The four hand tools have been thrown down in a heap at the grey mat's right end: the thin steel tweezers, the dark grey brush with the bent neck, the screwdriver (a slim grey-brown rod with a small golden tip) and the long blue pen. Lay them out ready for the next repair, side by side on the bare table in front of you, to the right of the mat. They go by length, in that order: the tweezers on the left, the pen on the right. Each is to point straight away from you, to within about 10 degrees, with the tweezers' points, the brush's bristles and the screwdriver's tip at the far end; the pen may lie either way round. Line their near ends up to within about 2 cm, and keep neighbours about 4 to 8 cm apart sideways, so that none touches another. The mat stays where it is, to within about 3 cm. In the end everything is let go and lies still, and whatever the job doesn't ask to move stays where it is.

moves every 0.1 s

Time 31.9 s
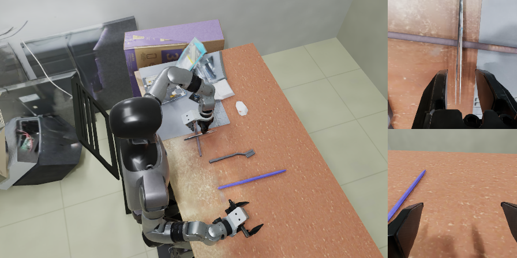C557 R561788352583526550550505414081e476782336 L513803447492600496471502596027e487733456

L500499499502500490500
L501501497503500483500
L502503496504501479500
L503507496504502481500
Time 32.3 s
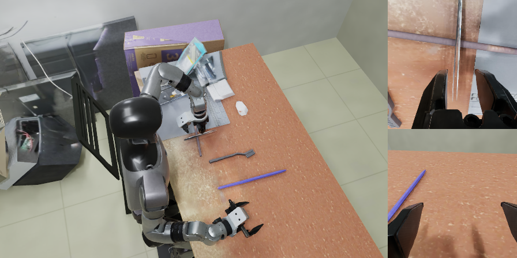C557 R561788352583526550550505414081e476782336 L511804447510600500470503595027e478733460

L505510495503502485500
L506513496501502491500
L504514498500501495500
L502512499
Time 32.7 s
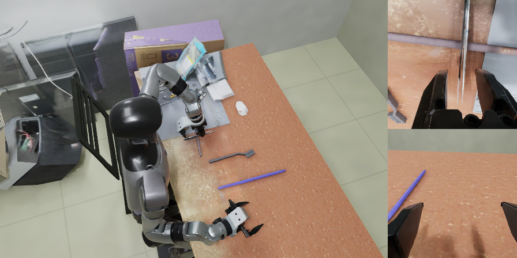C557 R561788352583526550550505414081e476782336 L512809446520598501473505596027e476735461

L501511500
L501509501
L500508500
L499505500501500500473
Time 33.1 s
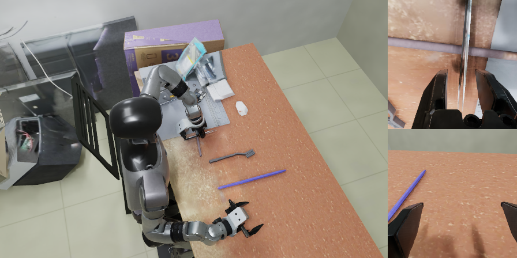C557 R561788352583526550550505414081e476782336 L513811446521598501473505596020e477736460

L499503500500500500473
L499501500500500500486
L499502499500500501495
L498502499500500501495
